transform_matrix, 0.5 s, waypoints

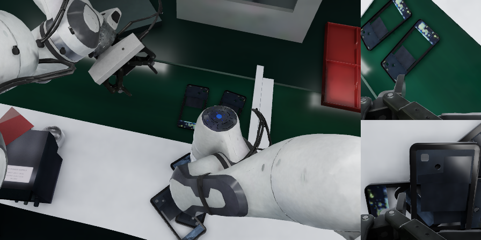R 349 -25 41, -10 2 -100, -73 68 8, 88. L 547 184 186, 1 -51 -86, -68 63 -38, 88. Camera 75 -27 947, 45 10 -89, 22 -97 0
right matrix: -0.678 -0.729 -0.095 0.349 -0.733 0.680 0.017 -0.025 0.053 0.081 -0.995 0.041; gripper: 0.088
left matrix: -0.736 -0.677 0.006 0.547 -0.583 0.629 -0.515 0.184 0.345 -0.382 -0.857 0.186; gripper: 0.088

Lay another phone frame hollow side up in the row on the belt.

right matrix: -0.673 -0.734 -0.097 0.351 -0.738 0.675 0.014 -0.022 0.055 0.081 -0.995 0.026
left matrix: -0.496 -0.868 0.002 0.514 -0.614 0.350 -0.707 0.231 0.614 -0.352 -0.707 0.250
